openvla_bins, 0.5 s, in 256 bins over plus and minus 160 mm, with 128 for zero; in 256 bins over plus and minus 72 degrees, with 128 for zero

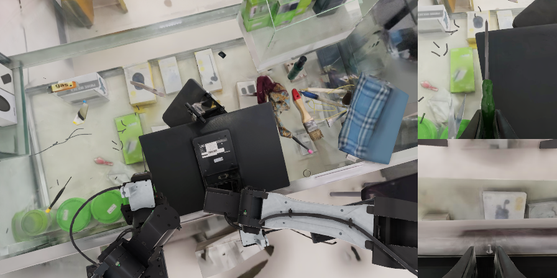R 92 181 799, 2 19 98, -97 25 -3, 17. L -155 116 723, -14 -61 78, 98 -18 4, 10. Camera 842, 0 -19 -98

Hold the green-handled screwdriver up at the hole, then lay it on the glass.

128 130 133 128 128 128 45 128 128 128 128 128 128 0
